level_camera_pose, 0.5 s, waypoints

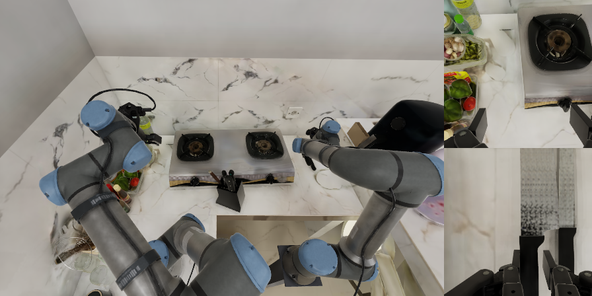R 557 921 720, 0 98 18, 100 0 1, 26. L -294 571 497, 2 88 47, 100 -2 1, 88. Camera 992, 2 77 64, 100 -2 0
R639730430500598518600500501026 L426643374502588547600498501088

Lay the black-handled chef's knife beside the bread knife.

R639743430500598519600500502039
